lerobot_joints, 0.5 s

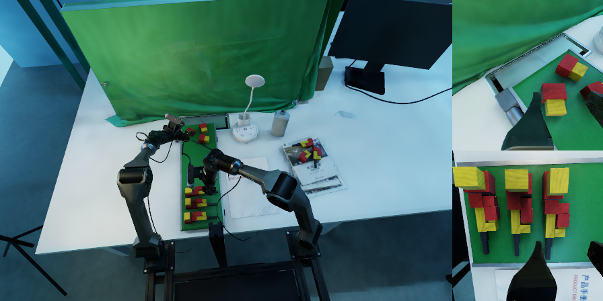R joints 55 116 -97 7 66 -38, 242 81 102, 0 19 -98, 100 -1 0, 60. L joints -6 119 -85 -67 28 88, 546 179 101, 65 -47 -60, -59 -81 0, 61. Camera -173 15 1040, 53 -3 -85, -8 -100 -2
{"right_j1.pos": 54.9, "right_j2.pos": 115.9, "right_j3.pos": -97.3, "right_j4.pos": 6.6, "right_j5.pos": 66.2, "right_j6.pos": -38.2, "right_grip.pos": 60, "left_j1.pos": -5.7, "left_j2.pos": 118.6, "left_j3.pos": -84.9, "left_j4.pos": -67.2, "left_j5.pos": 28.1, "left_j6.pos": 88.2, "left_grip.pos": 61}

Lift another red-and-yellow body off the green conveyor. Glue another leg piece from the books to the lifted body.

{"right_j1.pos": 55.4, "right_j2.pos": 118.8, "right_j3.pos": -92.8, "right_j4.pos": 6.7, "right_j5.pos": 59.4, "right_j6.pos": -39.0, "right_grip.pos": 48, "left_j1.pos": -5.7, "left_j2.pos": 118.6, "left_j3.pos": -84.9, "left_j4.pos": -67.2, "left_j5.pos": 28.1, "left_j6.pos": 88.2, "left_grip.pos": 62}
